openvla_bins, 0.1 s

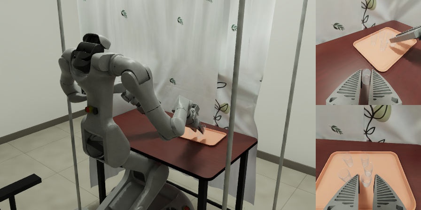R 258 164 1998, 41 47 78, 82 20 -54, 43. L 56 134 2076, 68 60 41, 25 34 -91, 25. Camera 890, 0 -94 -34

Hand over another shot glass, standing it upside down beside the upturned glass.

128 128 128 128 128 128 92 128 129 128 128 128 128 50
